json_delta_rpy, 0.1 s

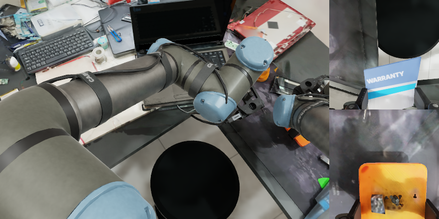R 388 -454 34, 0 1 -100, 52 -85 -1, 81. L 426 -169 112, 11 8 -99, -53 85 0, 64. Camera 3 -8 866, 48 0 -88, 2 -100 1

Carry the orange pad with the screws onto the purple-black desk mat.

{"right": {"position": {"x": 0.2, "y": -4.7, "z": -4.1}, "grip": 0.46}, "left": {"position": {"x": 0.4, "y": 0.0, "z": 0.3}, "rotation": {"roll": 0.1, "pitch": -0.1, "yaw": 0.1}, "grip": 0.27}}
